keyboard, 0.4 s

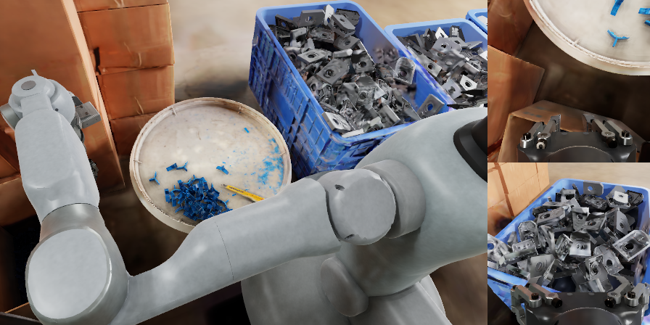R 735 607 688, -54 61 58, 74 2 67, 97. L -296 747 418, -2 99 12, 68 10 -72, 32. Camera 811, 11 83 55, 99 -14 0

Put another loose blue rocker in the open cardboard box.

L> d149 r8 w46 e14 l9
